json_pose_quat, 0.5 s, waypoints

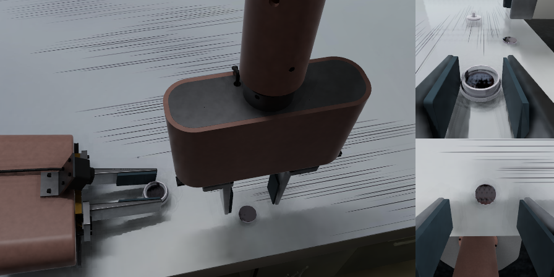R 395 -33 52, 1 -1 -100, 0 -100 1, 43. L 435 70 25, -1 -98 -21, -100 0 1, 28. Camera 209 49 433, 56 -12 -82, -20 -98 0
{"right": {"position": [0.395, -0.033, 0.052], "rotation": [0.003, 1.000, 0.001, 0.003], "gripper": 0.043}, "left": {"position": [0.435, 0.070, 0.025], "rotation": [0.447, 0.552, -0.550, 0.440], "gripper": 0.028}}

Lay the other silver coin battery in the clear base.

{"right": {"position": [0.393, -0.034, 0.028], "rotation": [0.002, 1.000, 0.001, 0.004], "gripper": 0.044}, "left": {"position": [0.437, 0.071, 0.026], "rotation": [0.445, 0.550, -0.550, 0.444], "gripper": 0.026}}
